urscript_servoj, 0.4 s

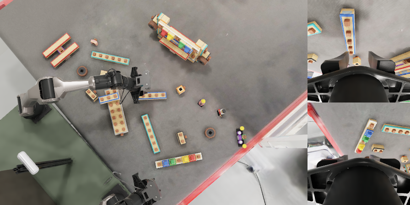R joints -10 45 -43 -3 57 4, 197 -348 214, 55 -12 -83, 23 97 1, 44. L joints -32 125 -103 -6 45 10, 453 2 107, 39 -31 -87, 63 78 1, 45. Camera 304 -226 1498, 10 10 -99, 74 -68 0
servoj([-0.1808, 0.7824, -0.7469, -0.0494, 0.9988, 0.0651]) # right
rq_move(124) # right
servoj([-0.5508, 2.1772, -1.7914, -0.1068, 0.7888, 0.1735]) # left
rq_move(120) # left

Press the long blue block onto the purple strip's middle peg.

rq_move(123) # right
servoj([-0.6090, 2.2649, -1.7963, -0.1069, 0.7085, 0.1459]) # left
